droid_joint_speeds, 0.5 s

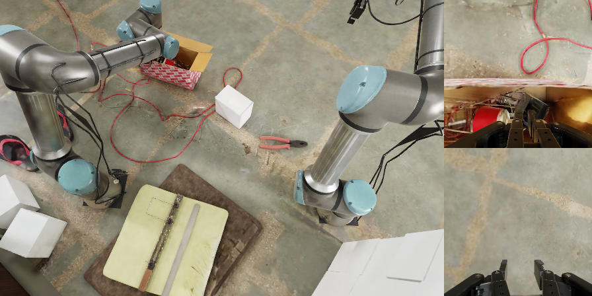R joints 80 -71 61 -80 -90 -83, 640 -453 362, 0 0 -100, -96 29 0, 42. L joints 61 -66 95 -116 -80 -12, 613 336 95, 4 17 -99, 29 94 17, 11. Camera -221 -20 1099, 38 2 -93, 7 -100 1

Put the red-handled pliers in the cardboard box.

[0.00, 0.00, 0.00, 0.00, 0.00, 0.00, 0.53, -0.06, -0.18, -0.24, 0.40, -0.01, 0.00, 0.88]
